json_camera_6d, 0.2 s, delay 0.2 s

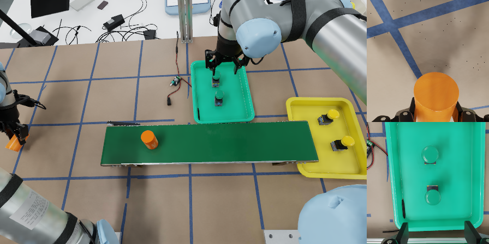R 143 -175 698, 6 41 91, 100 -4 -5, 71. L -681 76 820, -12 84 53, 95 25 -19, 46. Camera 792, -6 -41 -91
{"right": {"position": [0.143, -0.175, 0.698], "rotation": [-0.015, -0.910, 0.415, 0.998, -0.039, -0.049], "gripper": 0.071}, "left": {"position": [-0.681, 0.076, 0.820], "rotation": [0.292, -0.484, 0.825, 0.949, 0.251, -0.188], "gripper": 0.046}}

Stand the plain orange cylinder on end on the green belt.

{"right": {"position": [0.143, -0.175, 0.698], "rotation": [-0.015, -0.909, 0.416, 0.998, -0.039, -0.048], "gripper": 0.071}, "left": {"position": [-0.615, 0.040, 0.733], "rotation": [0.531, -0.529, 0.661, 0.846, 0.286, -0.451], "gripper": 0.006}}
